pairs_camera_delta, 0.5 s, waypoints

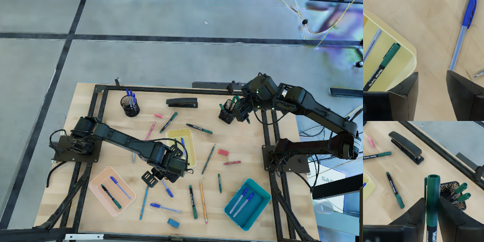R 246 -78 886, -41 -9 91, 76 -59 28, 10. L -70 207 929, 8 39 92, -69 69 -24, 27. Camera 1039, 1 -42 -91

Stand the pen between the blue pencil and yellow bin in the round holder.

R: position x=+1 y=+0 z=+0 rotation rx=+0.1 ry=+0.0 rz=-0.5 grip=-10 | L: position x=-14 y=+50 z=-10 rotation rx=+3.4 ry=+0.6 rz=+12.0 grip=+1
